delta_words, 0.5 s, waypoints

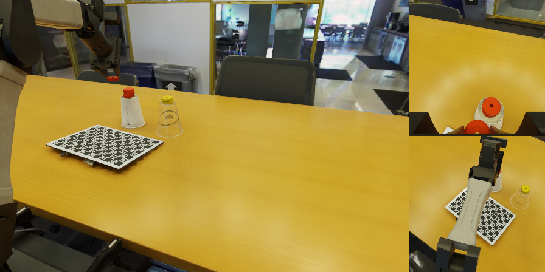R -301 179 807, -2 57 82, 100 4 0, 35. Camera 377, 0 45 89, 100 0 0

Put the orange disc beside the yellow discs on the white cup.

R right 30 down 12 away 53 tipaway 2 cw 3 tipright 2 close 3
